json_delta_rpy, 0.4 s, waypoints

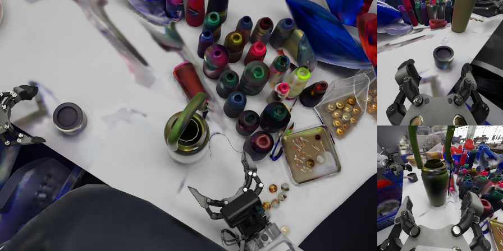R 295 -15 137, 45 89 -2, 89 -45 -2, 120. L 211 370 63, 65 -73 -23, -75 -67 0, 102. Camera 198 -12 1013, 16 9 -98, 50 -86 0

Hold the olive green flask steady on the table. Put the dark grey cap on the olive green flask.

{"right": {"position": {"x": -3.7, "y": 11.2, "z": -2.1}, "rotation": {"roll": 0.6, "pitch": -0.9, "yaw": 2.0}}, "left": {"position": {"x": -8.8, "y": 1.0, "z": -10.1}, "rotation": {"roll": 0.1, "pitch": -0.2, "yaw": -1.2}}}
